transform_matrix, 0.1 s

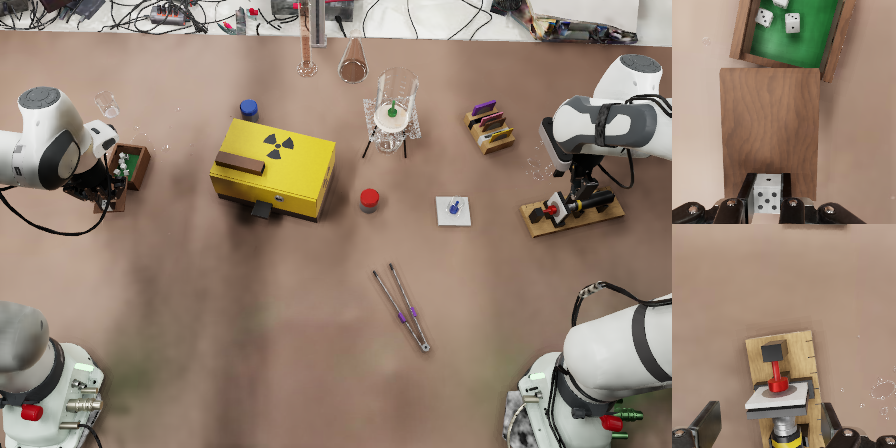R 419 -560 138, -14 -1 -99, 98 12 -14, 73. L 382 486 78, -7 1 -100, 11 -99 -1, 20. Camera -198 -30 1184, 44 -1 -90, 2 -100 2
right matrix: -0.115 0.983 -0.142 0.419 0.993 0.115 -0.009 -0.560 0.008 -0.142 -0.990 0.138; gripper: 0.073
left matrix: 0.991 0.111 -0.068 0.382 0.112 -0.994 0.007 0.486 -0.067 -0.014 -0.998 0.078; gripper: 0.020

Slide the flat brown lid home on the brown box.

right matrix: -0.185 0.980 -0.074 0.416 0.983 0.185 -0.008 -0.580 0.006 -0.075 -0.997 0.133
left matrix: 0.991 0.111 -0.068 0.382 0.112 -0.994 0.006 0.486 -0.067 -0.014 -0.998 0.077; gripper: 0.000
